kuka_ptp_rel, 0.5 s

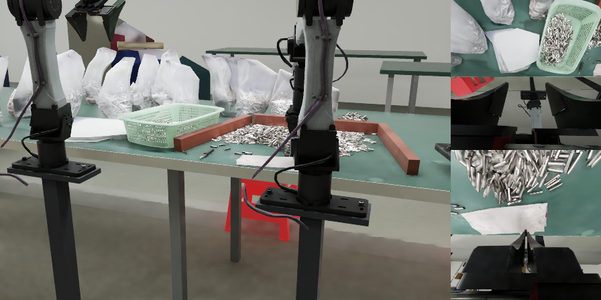R joints 16 90 55 -51 0 16, 226 -236 42, 7 2 -100, -1 -100 -2, 4. L joints 11 86 110 -87 5 11, 277 357 300, 47 1 -88, -1 -100 -1, 87. Camera -800 -424 340, 90 33 -28, 35 -94 0

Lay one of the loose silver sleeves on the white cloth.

R: PTP_REL {A1 0.44, A2 0.02, A3 0.10, A4 -0.06, A5 0.16, A6 0.15}
R: GRIP(0.0)
